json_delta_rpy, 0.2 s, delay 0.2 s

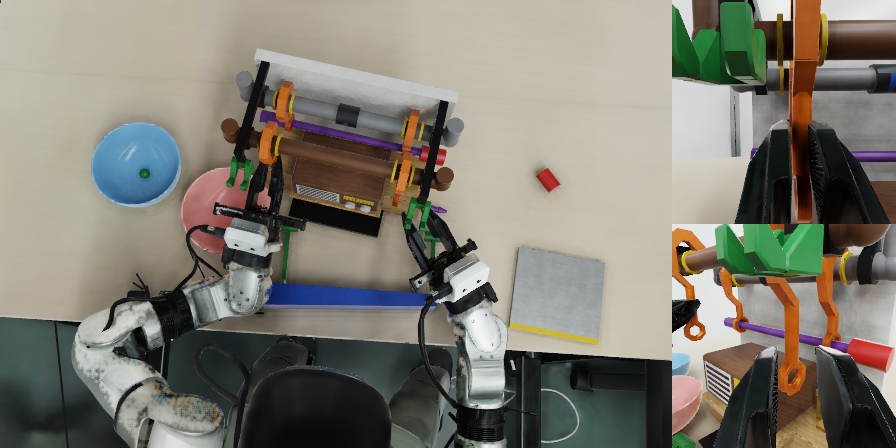R 303 -74 176, 75 60 27, 62 -78 0, 21. L 341 111 196, 89 -9 45, -10 -99 0, 10. Camera 77 -5 940, 26 3 -97, 13 -99 0

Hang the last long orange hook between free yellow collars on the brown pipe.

{"left": {"position": {"x": 0.6, "y": 0.8, "z": -5.8}, "grip": 0.00}}
